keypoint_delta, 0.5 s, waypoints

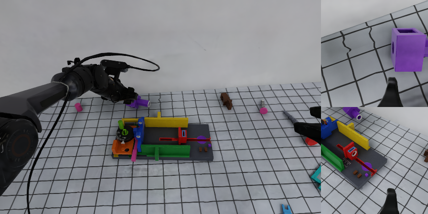R 293 321 260, -50 54 68, 79 -2 61, 56. L -142 468 497, 18 83 53, 95 -1 -31, 55. Camera 577, -3 72 69, 100 4 0

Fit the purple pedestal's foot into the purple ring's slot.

R509520498495492504505495506 L500500500496500502504500499
